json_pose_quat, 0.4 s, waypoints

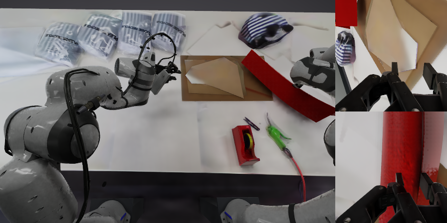R 619 -651 154, 17 -20 -97, -62 74 -26, 32. L 686 -19 137, 28 -76 -59, -31 51 -80, 44. Camera 154 35 902, 38 0 -92, -1 -100 0
{"right": {"position": [0.619, -0.651, 0.154], "rotation": [0.049, -0.342, 0.930, -0.123], "gripper": 0.032}, "left": {"position": [0.686, -0.019, 0.137], "rotation": [0.054, -0.209, 0.867, -0.448], "gripper": 0.044}}

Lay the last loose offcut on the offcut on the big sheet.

{"right": {"position": [0.641, -0.580, 0.157], "rotation": [0.058, -0.429, 0.893, -0.124], "gripper": 0.000}, "left": {"position": [0.644, 0.045, 0.168], "rotation": [0.046, -0.204, 0.870, -0.447], "gripper": 0.086}}
